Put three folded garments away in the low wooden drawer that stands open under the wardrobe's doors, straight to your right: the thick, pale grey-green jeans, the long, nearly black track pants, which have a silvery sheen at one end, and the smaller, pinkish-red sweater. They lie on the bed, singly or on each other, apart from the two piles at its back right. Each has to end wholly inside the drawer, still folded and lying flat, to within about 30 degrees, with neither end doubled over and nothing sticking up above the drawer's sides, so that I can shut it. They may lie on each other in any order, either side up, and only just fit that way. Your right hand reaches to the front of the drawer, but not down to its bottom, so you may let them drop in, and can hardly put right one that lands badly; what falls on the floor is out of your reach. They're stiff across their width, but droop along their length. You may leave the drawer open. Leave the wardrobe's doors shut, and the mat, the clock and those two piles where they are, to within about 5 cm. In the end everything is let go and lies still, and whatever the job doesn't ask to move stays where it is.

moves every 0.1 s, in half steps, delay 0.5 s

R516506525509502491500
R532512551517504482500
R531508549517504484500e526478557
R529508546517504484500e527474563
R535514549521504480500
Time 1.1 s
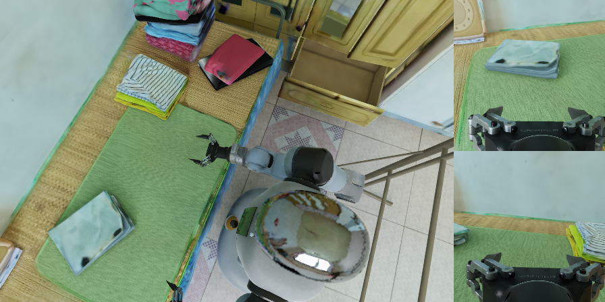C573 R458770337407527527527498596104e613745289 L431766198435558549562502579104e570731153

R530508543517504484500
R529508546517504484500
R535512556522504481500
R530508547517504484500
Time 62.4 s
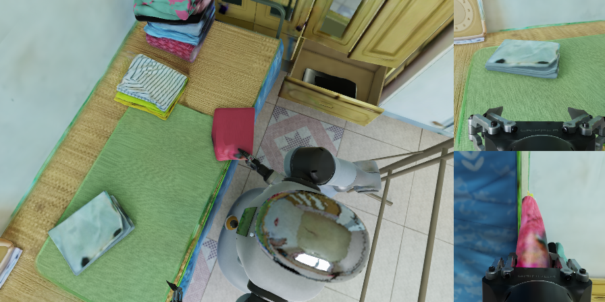C573 R512805346424499564501400499045e624733294 L431766198435558549562502579104e570731153

R502472512484504504490
R507444526470510507490
R509420534466512509490
R505414534465510512490
R502412533465510512490
R500414534467512511490
R497416536468512513490
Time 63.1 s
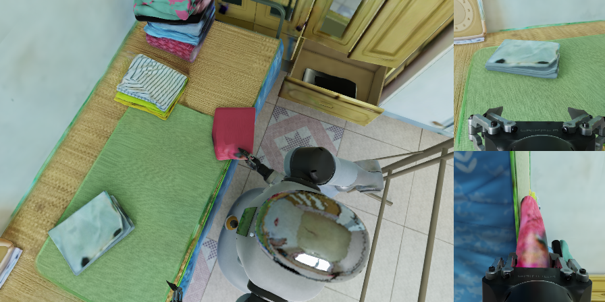C573 R513802348426505567502401511045e627728295 L431766198435558549562502579104e570731153

R493418538469512514490
R489422540470514516490
R486424542472516515490
R482428546475518516490
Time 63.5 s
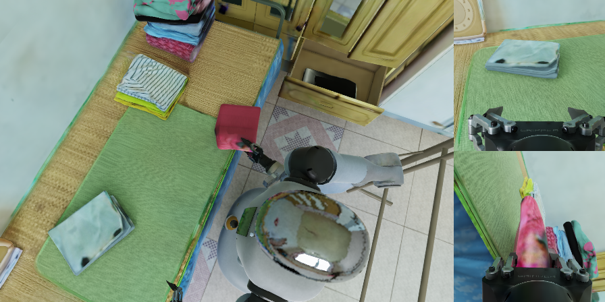C573 R515788355432520570510407536045e634715296 L431766198435558549562502579104e570731153

R478430548476520519490
R473434551477522521490
R469434553479522520490
R466436555482524521490
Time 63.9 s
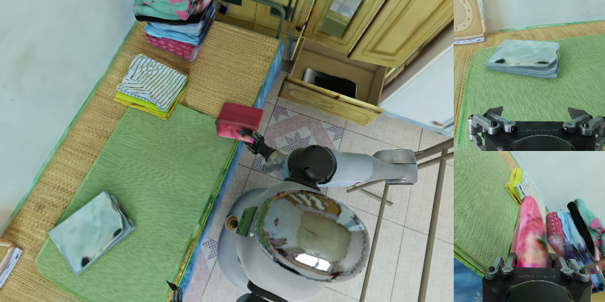C573 R515777362438532571523420556045e637708295 L431766198435558549562502579104e570731153

R462438557483526523490
R462442557483526523490
R466442559483526523490e474514680
R472446563485524519490e480470722
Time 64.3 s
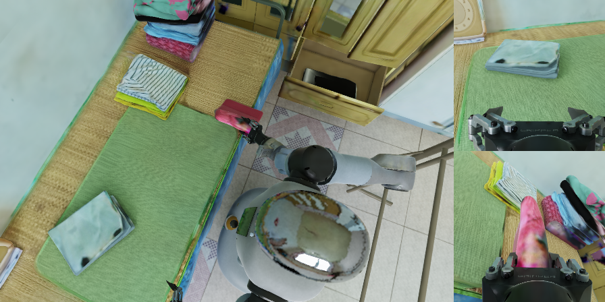C573 R512768371446540574541436565045e634714292 L431766198435558549562502579104e570731153

R478448569483526518490e462480688
R488446579484530520490e452504626
R498446585486532521490e451520578
R500458559496520514490
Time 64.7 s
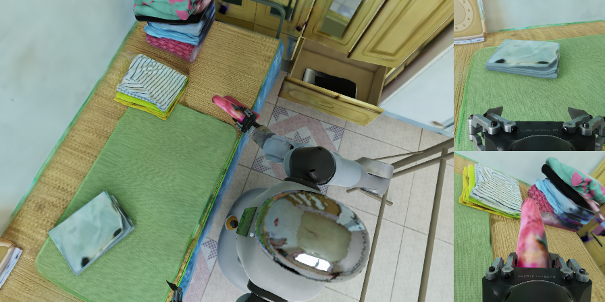C573 R506761381454545577562454564045e626727301 L431766198435558549562502579104e570731153

R511468555497516511490
R521474561493520513490e488496524
R529470571496524514490e491484534
R533472566498520510490
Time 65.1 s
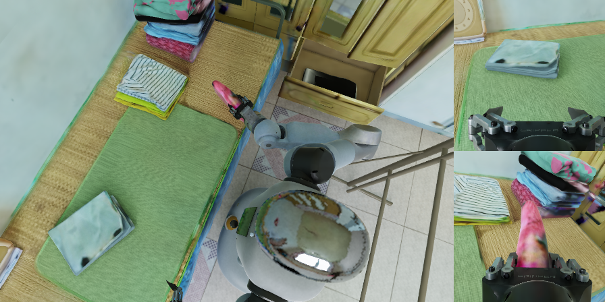C573 R504755393464552578578471555045e621726326 L431766198435558549562502579104e570731153

R542480566498520508490
R546478568498520510490e509476513
R533482548501514506490e517456523
R536484546504510503490
